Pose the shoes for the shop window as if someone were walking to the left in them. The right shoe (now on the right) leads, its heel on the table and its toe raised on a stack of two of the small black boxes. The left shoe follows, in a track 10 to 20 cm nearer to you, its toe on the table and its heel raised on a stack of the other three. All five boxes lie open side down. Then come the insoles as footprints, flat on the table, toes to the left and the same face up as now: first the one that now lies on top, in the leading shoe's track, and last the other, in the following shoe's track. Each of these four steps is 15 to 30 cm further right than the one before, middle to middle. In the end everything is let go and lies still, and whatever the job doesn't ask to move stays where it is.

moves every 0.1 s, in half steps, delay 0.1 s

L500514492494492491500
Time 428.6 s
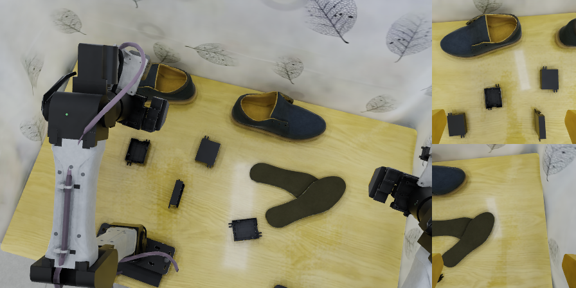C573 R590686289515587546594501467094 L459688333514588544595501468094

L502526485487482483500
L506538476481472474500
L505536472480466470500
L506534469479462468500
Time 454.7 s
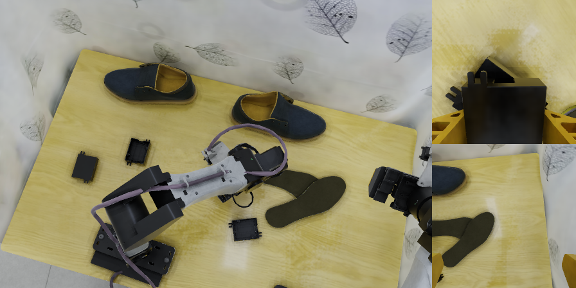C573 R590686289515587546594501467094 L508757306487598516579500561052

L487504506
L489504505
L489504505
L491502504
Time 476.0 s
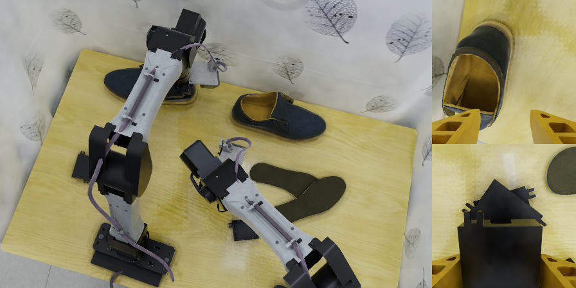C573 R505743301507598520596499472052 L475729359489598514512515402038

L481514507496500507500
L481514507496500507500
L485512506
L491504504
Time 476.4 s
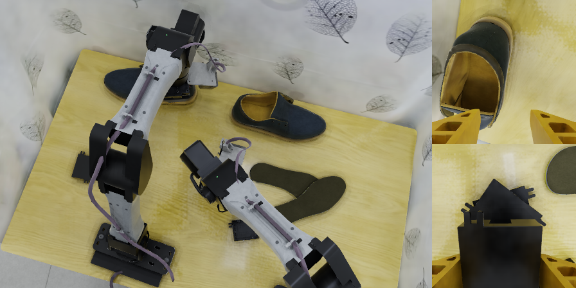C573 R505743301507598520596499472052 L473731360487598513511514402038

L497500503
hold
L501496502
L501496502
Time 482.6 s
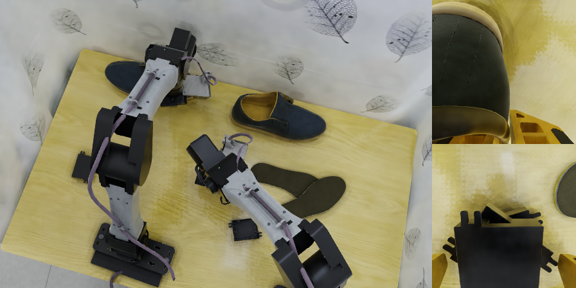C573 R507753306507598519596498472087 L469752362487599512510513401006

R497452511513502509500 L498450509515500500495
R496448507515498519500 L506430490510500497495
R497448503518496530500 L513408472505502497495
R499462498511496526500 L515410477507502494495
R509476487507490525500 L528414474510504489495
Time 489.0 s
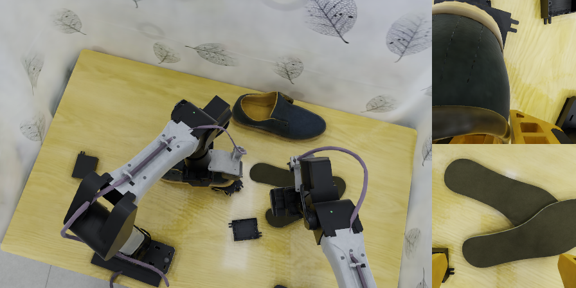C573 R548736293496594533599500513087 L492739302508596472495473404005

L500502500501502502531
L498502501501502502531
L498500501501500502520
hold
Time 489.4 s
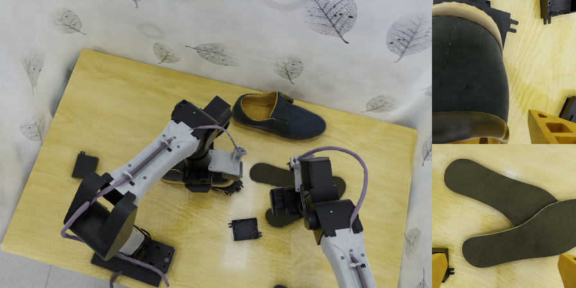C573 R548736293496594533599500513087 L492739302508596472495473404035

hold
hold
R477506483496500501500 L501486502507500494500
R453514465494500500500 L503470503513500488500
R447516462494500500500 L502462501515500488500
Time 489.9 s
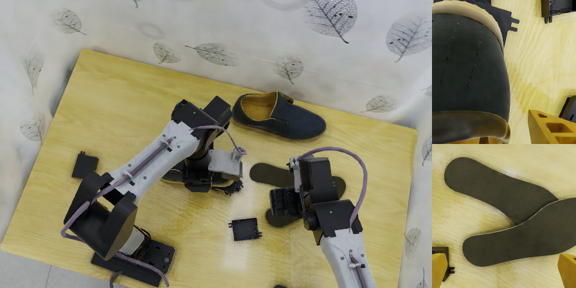C573 R547735292496595532599499514087 L492739302508596473495474404035

R444526453492504500500 L498444509512500491500
R443532447487508499500 L492434519503500497500
R437534440487508497500 L494422533
R458528457489510499500 L501442535505500497500
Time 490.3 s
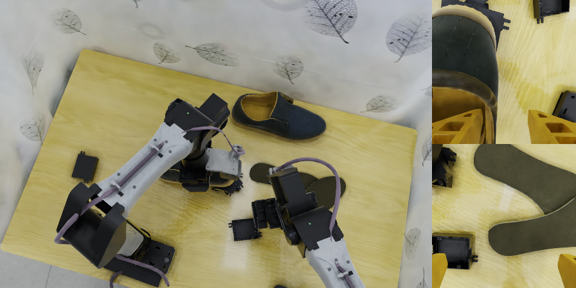C573 R536737286495595529598500517087 L491731302510596476495476403035

R460530459491512498505 L492454531511496495500
R455536454489510497505 L480454526513492494500
R442544443486508495500 L470444529518488491500
R464540458486510495500 L479450524518492491500
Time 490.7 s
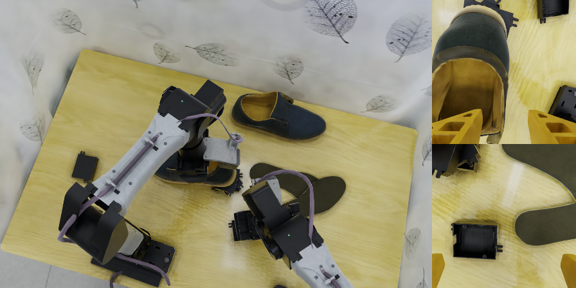C573 R527739280495596527598501517092 L489725306511597478499478402035

R470554464488510495500 L459466519519482495508
R467568469490510494500 L438484516516472500508
R472564472490506494500 L439492510513472501500
R492546479492508494500 L433504505511468503505
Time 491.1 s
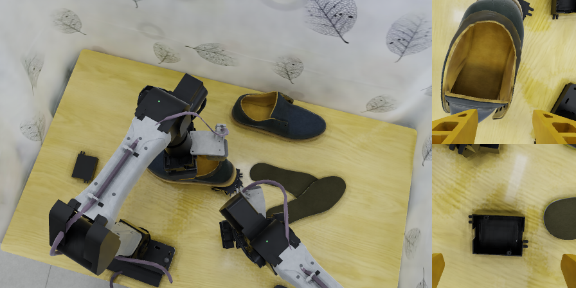C573 R519745275495597523599501516092 L483721308514598486509485401042

R501526487495506495500 L425514505509462504505
R504520491497504495500 L435510503507468504500
R504520491497502495500 L433512503507466504506
R504520491 L429516504507462504506
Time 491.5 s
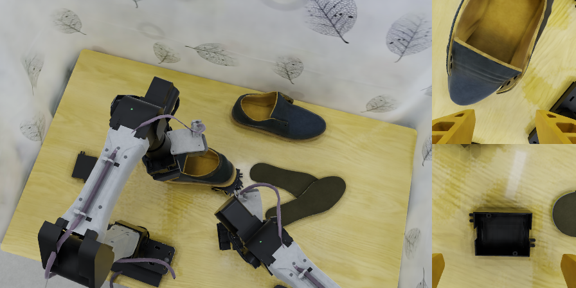C573 R519747274496597522599501513092 L472723310514599493526489404048

R501520489497500495500 L436514500505466505500
R502516491 L434516501505466505506
R501508496 L428520502507462502506
L436516500505468503500
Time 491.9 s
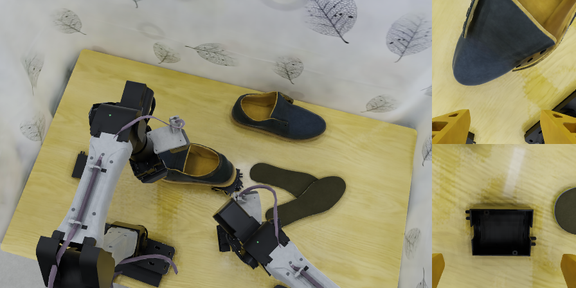C573 R519750273498598521599499513092 L462727311513599498545492411056

L435516496505468503506
L430520500507464504506
L439516497507470502500
L437518496507470502506
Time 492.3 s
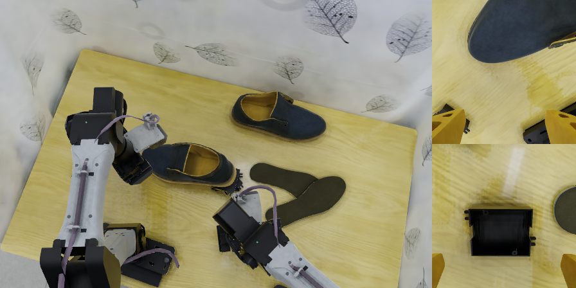C573 R519750273499598521599499512092 L451731311512599502562494422063

L429520498507466502506
L439518497507472502500
L439520495506472500506
L431524497506470500506
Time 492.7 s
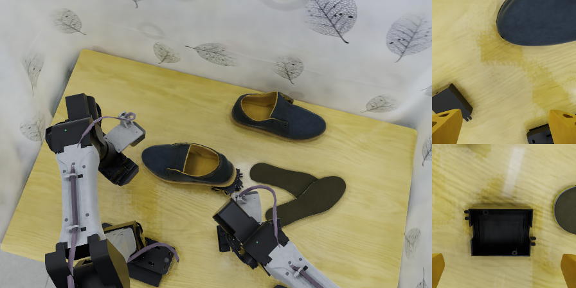C573 R519750273499598521599499513092 L440734312510599507577497436069

L443518496506474500500
L443522496504474499506
L437528498505468497506
L446526498505472497500
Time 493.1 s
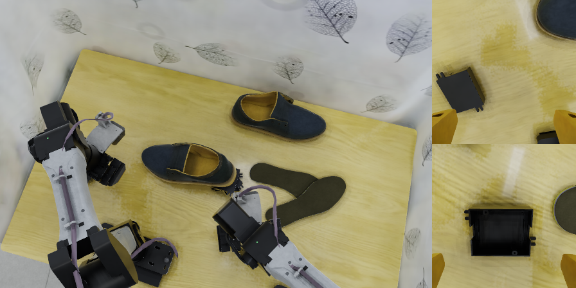C573 R519750273499598521599499513092 L429738312506599513587501451077

L451528496505474495506
L452526500507474494506
L452528498504474493500
L470520496504480493500
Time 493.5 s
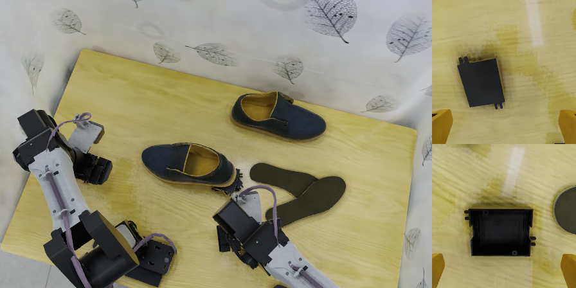C573 R519750273499598521599499513092 L419742313504599516594502466084

L479520499504484493500
L486522502505486495500
L488524501502488493500
L491520498502488493500
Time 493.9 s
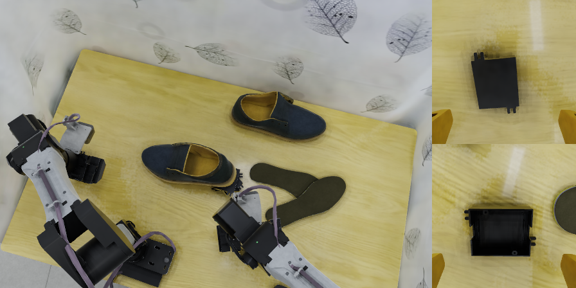C573 R519750273499598521599499513092 L414746313504598518596501473084

L491516498503490495500
L491514498505490495500
L491516498503490495500
L492516500503490495500
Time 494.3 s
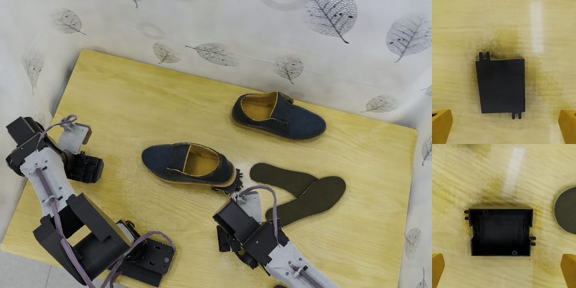C573 R519750273499598521599499513092 L412749314504598519597501477084

L496512499503492495500
L499508496503494495500
L501504496503496495500
L501502498503496495500
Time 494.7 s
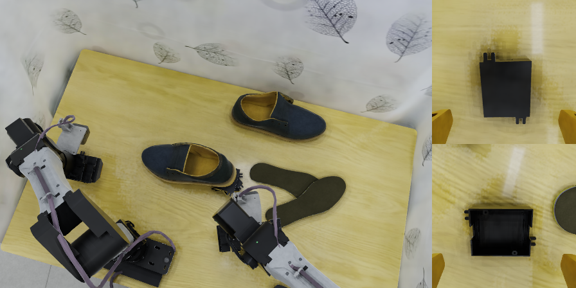C573 R519750273499598521599499513092 L411750314504598519598501479084

hold
hold
hold
hold
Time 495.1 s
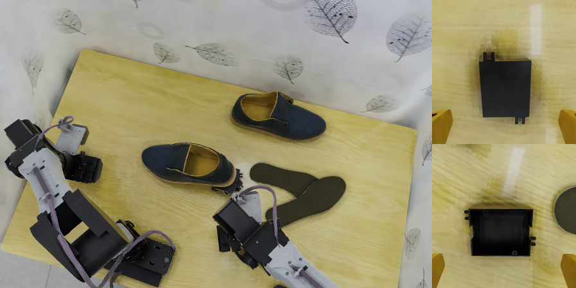C573 R519750273499598521599499513092 L411750314505598520598499480084

hold
hold
L499518502
L499534504
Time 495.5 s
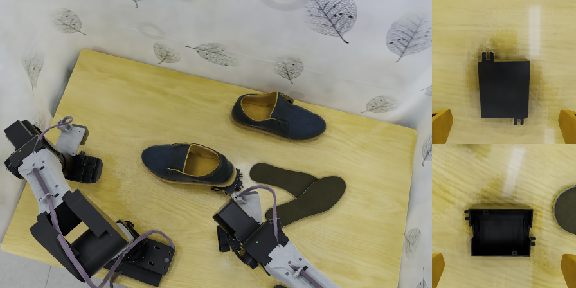C573 R519750273499598521599499513092 L411751314505598521598499481084

L502542501
L506528498
L504522501
L503518505
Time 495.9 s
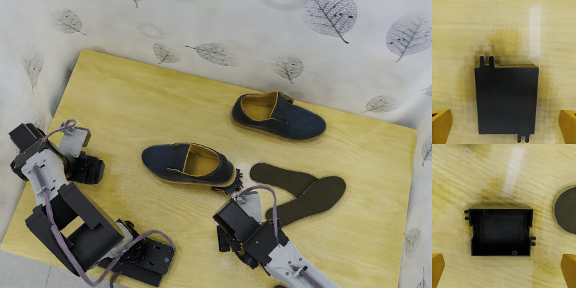C573 R519750273499598521599499513092 L411756314505598521598499481084

L505520505
L505520503
L505518505
L505518505
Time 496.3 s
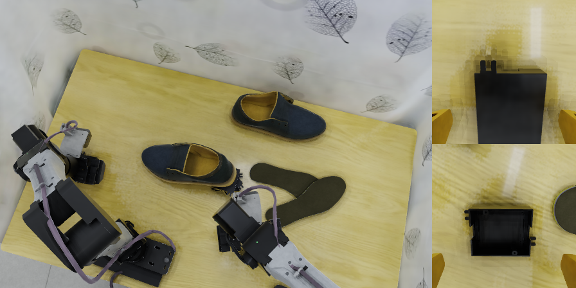C573 R519750273499598521599499513092 L411760315505598521598499482084

L507518504
L507512504
L507506504
L505502505
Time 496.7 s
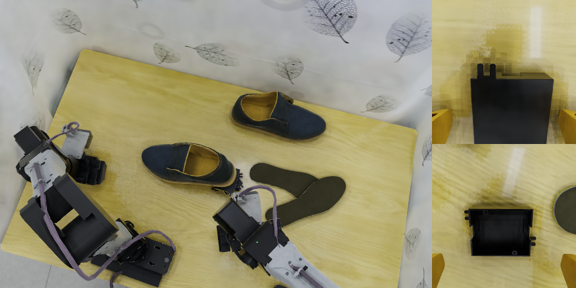C573 R519750273499598521599499513092 L411762315505598521599499483084

L505502505
L505500505
L505500505
L505500503
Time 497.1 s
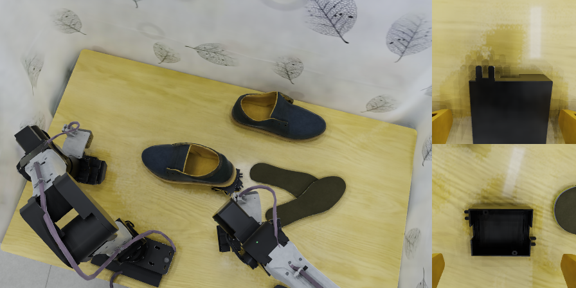C573 R519750273499598521599499513092 L411762315505598521598499482084

hold
hold
hold
hold
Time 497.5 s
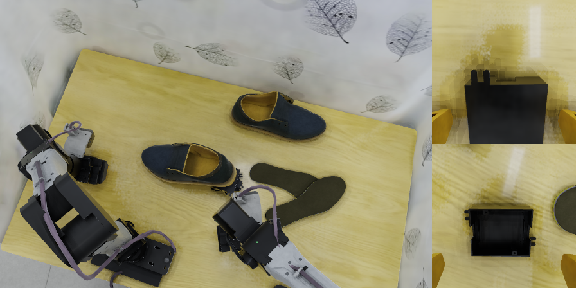C573 R519750273499598521599499513092 L412762316505598521598498481084

L498500499498500501460
L498500499498500501460
L498500499499500502460
L498498501501500502460
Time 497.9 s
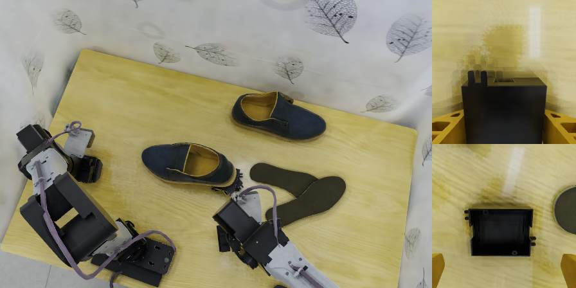C573 R519750273499598521599499513092 L412762316506598520598498481052

L498498501501500502460
L498498501500500500460
L491478506508500508490
L487456514514500515490
L490440534514492513490
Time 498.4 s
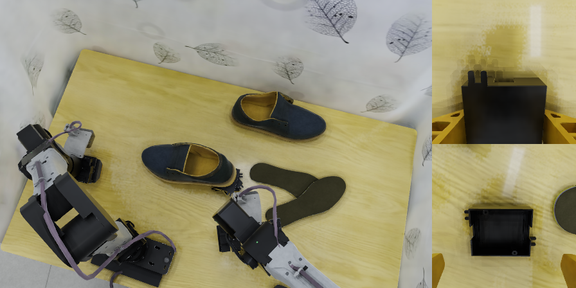C573 R519750273499598521599499513092 L411761316504598521598500481052

L497434550508482506490
L501448574502468499490
L495460592502458501490
L495480576499458498490
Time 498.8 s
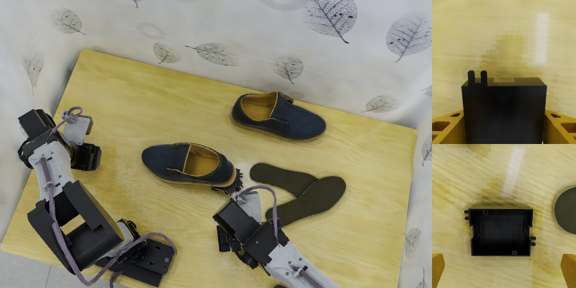C573 R519750273499598521599499513092 L412753324499597524599504487052

L496490571499454496490
L496488578499452498490
L497488573500458500490
L497488575500456500490
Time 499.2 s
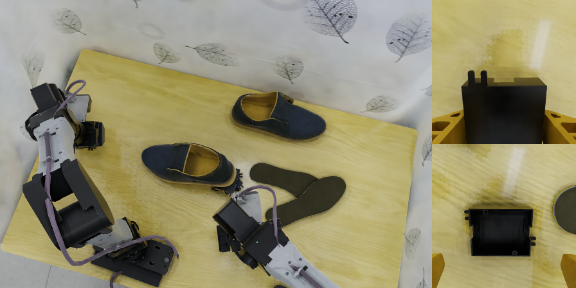C573 R519750273499598521599499513092 L414753336497598521600502506052

L496490580499452498490
L494490572502458499490
L495494576502456499490
L498494579502454499490
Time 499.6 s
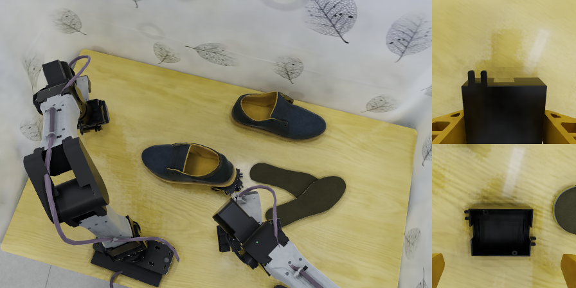C573 R519750273499598521599499513092 L415753347495598519597500525052

L497496575502458501490
L498502573502458501490
L496504571502458501490
L496506569502460501490
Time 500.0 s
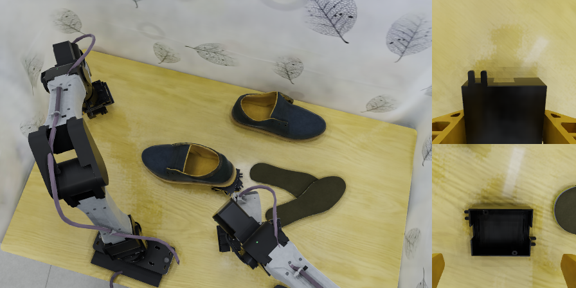C573 R519750273499598521599499513092 L416754359492598517591500542052

L494502549502470501490
L493510535503476503490
L491514527503482503490
L492520525501486504490
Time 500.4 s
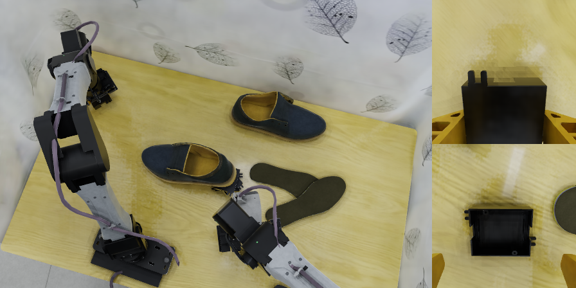C573 R519750273499598521599499513092 L417757365491598515584500555052

L492518525503490503490
L490512525503492505490
L490508525505494505490
L492508525503494505490
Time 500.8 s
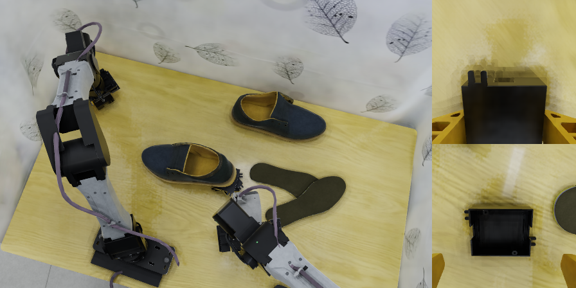C573 R519750273499598521599499513092 L417761367490599514581500559052

L492508523503494505490
L492508523503496505490
L491502519503496505490
L491502519
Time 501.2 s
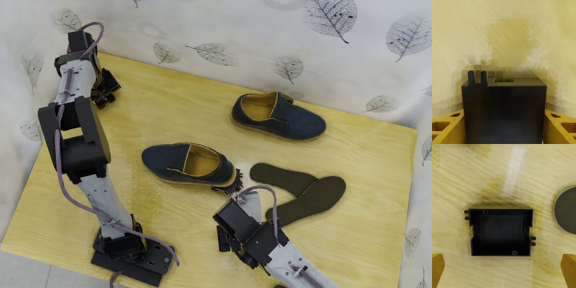C573 R519750273499598521599499513092 L417762368489598514580500560052

L492502517
L491502515
L491502515
L491502515
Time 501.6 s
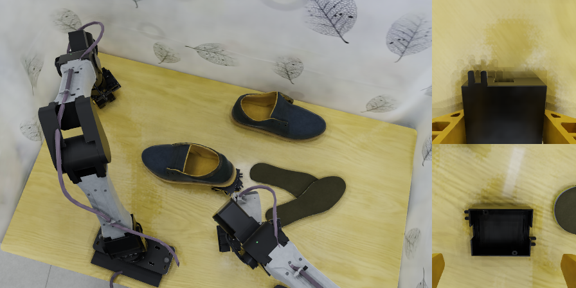C573 R519750273499598521599499513092 L417762368489598514579500561052

L493502512
L493500506
L497500503
hold
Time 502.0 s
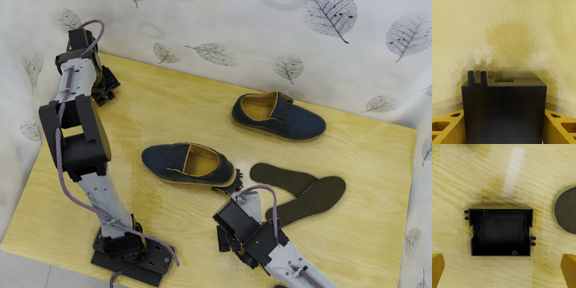C573 R519750273499598521599499513092 L417762370488598515579501561052

hold
R499518502
R495534505
R499544502
R505532497
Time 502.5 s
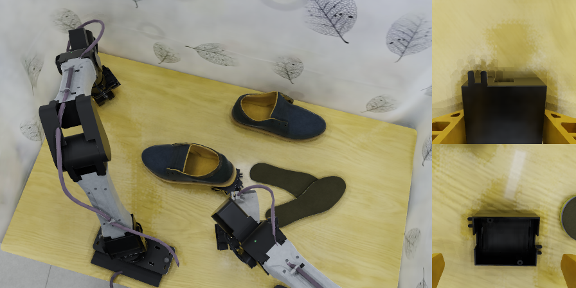C573 R517753274497598522599500513092 L417762370487598515579501561052

R506524498
R502522501
R504524501
R506524500
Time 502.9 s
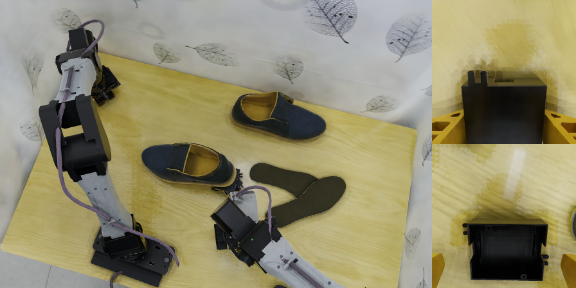C573 R517757275498598522599500512092 L417762370487598515579501561052

R507520502
R507520502
R506520500
R506516500
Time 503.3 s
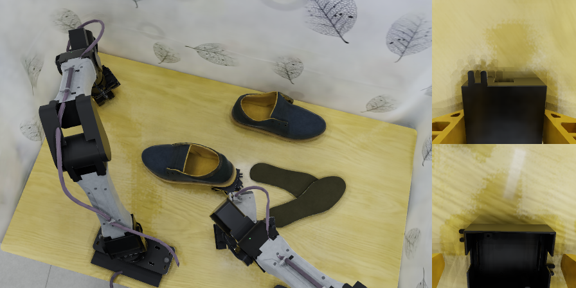C573 R517760275498598522599499513092 L417762370487598515579501561052

R508510498
R508506498
R506504500
R506504500
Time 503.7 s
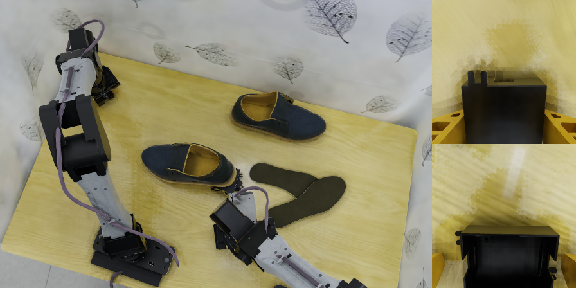C573 R517761275498598521599499513092 L417762370487598515579501561052

R506504500
R506504500
R504502501
hold
hold
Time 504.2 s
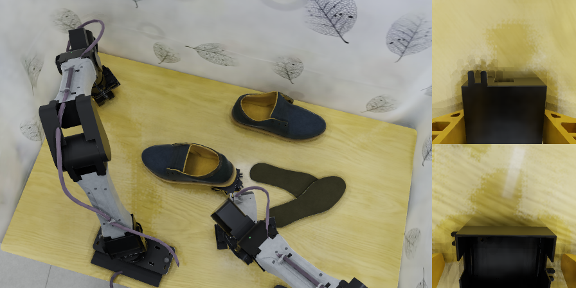C573 R517761275499598521599499513092 L417762370487598515579501561052

hold
hold
R500500500500502500460 L500500500499500498536
R500500500500502500460 L500500500499500498536
R500500500500502500460 L500500500501500498528
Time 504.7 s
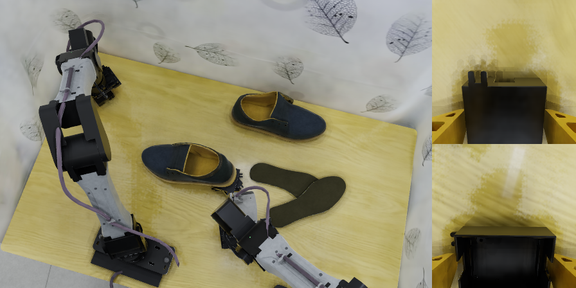C573 R518761275499598521599499513067 L416763370487598515579501561072

R500500500500502500460 L502496501
R500500500500500500460 L502498501
R500500500500500500460 L504498501
R493478506506502509490 L502472508508502500500
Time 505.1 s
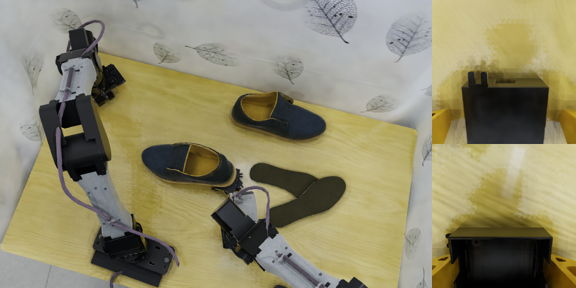C573 R518761275499598521599499513064 L416763370487598515579501561087

R487458512514502515490 L501446512515502502500
R491434521519504524490 L516416504512502497500
R497418528522506527490 L530386494508500490500
R503430528520506528490 L548388487504500482500
R505444526517504526490 L564400491505500478500
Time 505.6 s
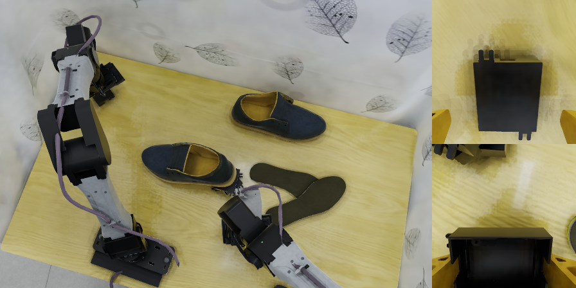C573 R517752279488595530599509510064 L418755367490599512579501562087

R504454524515502527490 L578420483502500475500
R502468514511500520490 L563440489503500479500
R499468513512498522490 L565442487502498477500
R500468516513498526490 L570438482500498475500
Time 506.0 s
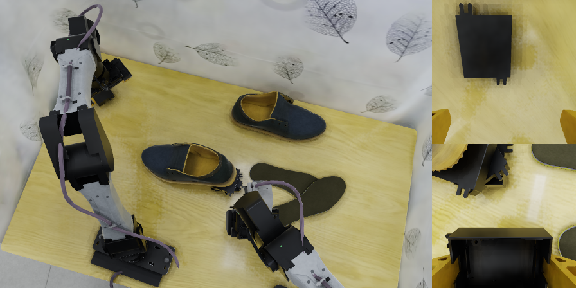C573 R518746283478590538598521506064 L427746364500600508578495562087

R502462522516500529490 L580432475499498471500
R497468513512498522490 L565438487505500478500
R497468511512496522490 L567440487504498476500
R498466515513498526490 L572440477499498473500
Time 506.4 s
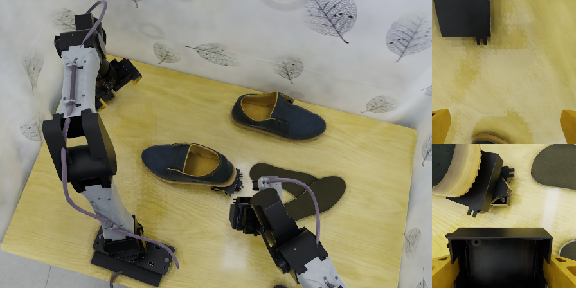C573 R520742287469584545595532505064 L437741360512599502577490563087

R500460523516500529490 L585438469496498470500
R497468513512496522490 L568444482502500475500
R497470511510496522490 L570442482502498475500
R495466514513496526490 L574442474497498472500
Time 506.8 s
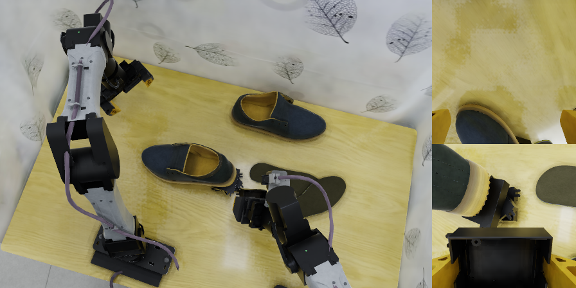C573 R521738291461576551590543504064 L447736355523597496575485565087

R497460519516498531490 L586438467494498469500
R494468510512496524490 L569446480500498475500
R496470509510494524490 L569446478501498473500
R495466514512496528490 L575444470496498470500
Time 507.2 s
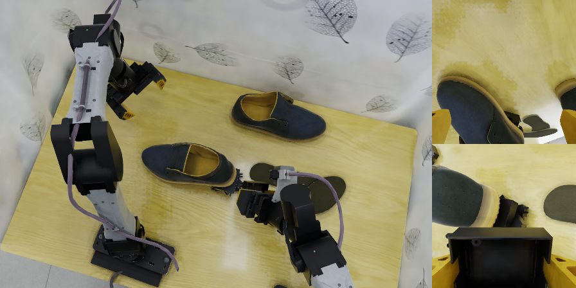C573 R522734295453567557584554506064 L457732350535593490572480566087

R497460519513498532490 L587440461493498467500
R494470508509496525490 L570450473497498474500
R494472508507496527490 L569450471497498472500
R495468512508496529490 L575450462492496471500
